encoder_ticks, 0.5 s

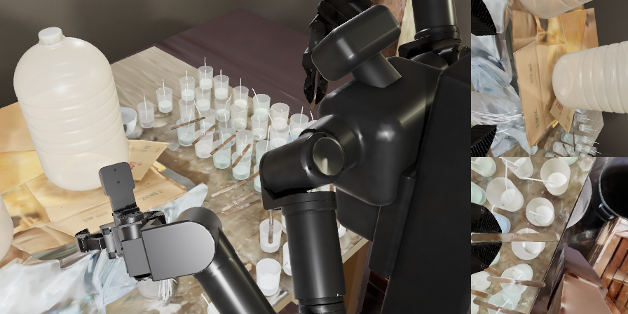R joints 31 -156 8 -107 134 15 -32, 410 -348 181, -1 3 -100, -92 -40 0, 10. L joints 38 27 83 -149 34 69 -66, 263 447 316, 76 -30 -57, -36 -93 0, 105. Camera -464 849 1114, 56 -55 -62, -71 -71 0
2406,269,2144,829,3572,2218,1682,10,2478,2361,2990,348,2435,2839,1298,105

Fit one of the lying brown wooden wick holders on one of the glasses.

2505,276,2122,860,3587,2190,1740,7,2478,2361,2990,348,2435,2839,1298,105
